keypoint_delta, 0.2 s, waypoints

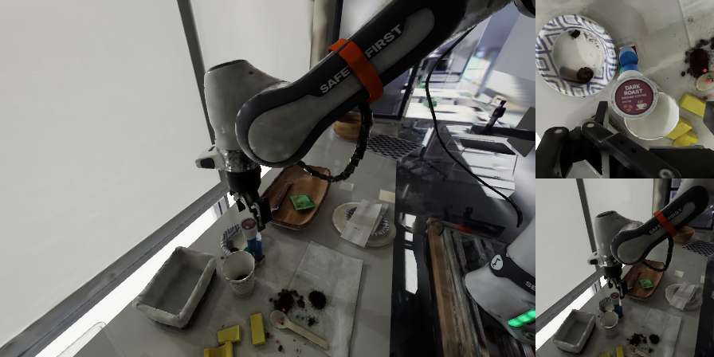R -64 355 342, 1 100 -1, 62 -1 -79, 88. Camera 579, -3 56 83, 100 6 0

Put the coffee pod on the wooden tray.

R495496504497500499500502502
